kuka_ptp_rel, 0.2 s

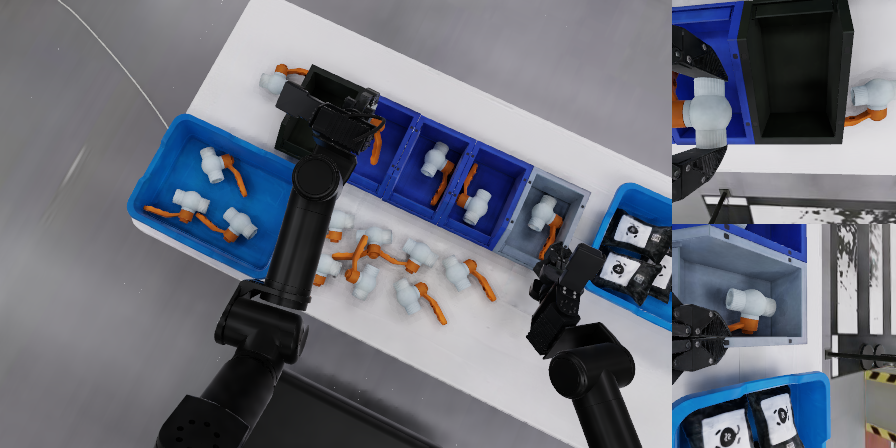R joints -41 -37 59 -86 -80 24 -44, 593 -172 65, 71 1 -71, 1 -100 0, 3. L joints -39 0 11 -65 85 11 72, 648 283 115, 44 1 -90, 90 -2 44, 71. Camera 210 125 1410, 17 8 -98, 45 -89 0

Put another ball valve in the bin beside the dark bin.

R: GRIP(0.0)
L: PTP_REL {A1 -0.90, A2 0.05, A3 -3.38, A4 5.03, A5 1.57, A6 -4.66, A7 -3.51}
L: GRIP(30.3)
